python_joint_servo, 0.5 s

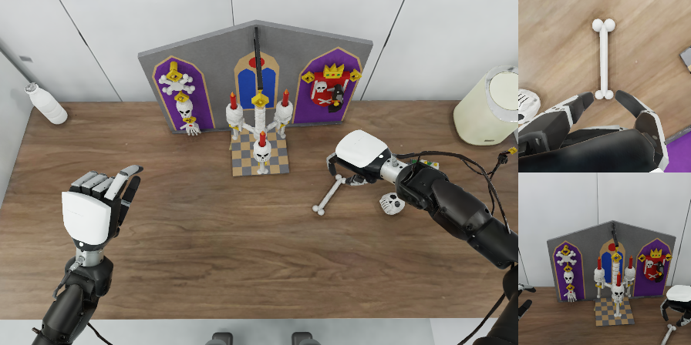R joints -48 -53 61 5 -24 -5 17, 489 -202 60, 0 0 -100, 62 79 0, 27, tips -9 131 178, -6 178 172, -12 129 110, -34 125 105, -51 127 109. L joints -2 43 -18 -20 53 7 38, 416 231 247, 78 -53 -32, 16 -34 93, 24, tips 52 133 169, 48 179 163, 41 131 105, 62 128 97, 78 128 96. Camera 149 0 849, 41 0 -91, -1 -100 0
right.servo_j([-0.833, -0.930, 1.063, 0.083, -0.420, -0.089, 0.292])
right.gripper.move(0.027)
right.move_thumb(-0.009, 0.131, 0.178)
right.move_index(-0.006, 0.178, 0.172)
right.move_middle(-0.012, 0.129, 0.110)
right.move_ring(-0.034, 0.125, 0.105)
right.move_little(-0.051, 0.127, 0.109)
left.servo_j([-0.036, 0.751, -0.311, -0.355, 0.928, 0.128, 0.671])
left.gripper.move(0.024)
left.move_thumb(0.052, 0.133, 0.169)
left.move_index(0.048, 0.179, 0.163)
left.move_middle(0.041, 0.131, 0.105)
left.move_ring(0.062, 0.128, 0.097)
left.move_little(0.078, 0.128, 0.096)

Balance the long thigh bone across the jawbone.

right.servo_j([-0.836, -0.930, 1.066, 0.086, -0.420, -0.089, 0.295])
right.gripper.move(0.032)
left.servo_j([0.111, 0.718, -0.132, -0.452, 0.671, 0.163, 0.551])
left.gripper.move(0.032)
